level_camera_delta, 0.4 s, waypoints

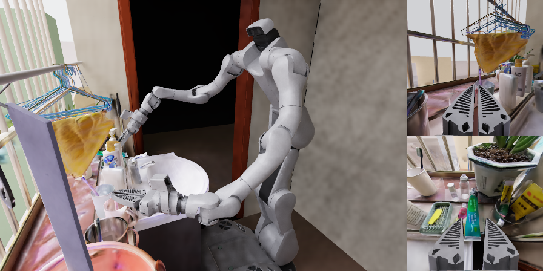R -515 503 1218, -60 75 -28, -40 1 91, 65. L -309 460 647, -97 1 22, 22 3 97, 9. Base. Camera 620, 0 34 94, 100 0 0

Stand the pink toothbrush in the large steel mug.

R500500500500500500502 L497381494502500501491 B500500500
